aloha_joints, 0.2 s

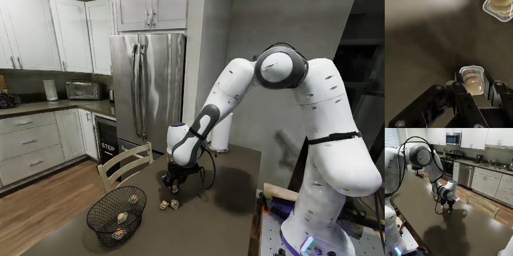R joints 2 28 0 -127 1 156 41, 547 12 16, 0 0 -100, 64 77 0, 29. Camera 226 562 575, 39 -86 -34, -90 -44 8
[0.032, 0.489, -0.008, -2.218, 0.017, 2.716, 0.716, 0.32]

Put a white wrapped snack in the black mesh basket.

[0.041, 0.464, -0.016, -2.222, 0.016, 2.687, 0.720, 0.32]
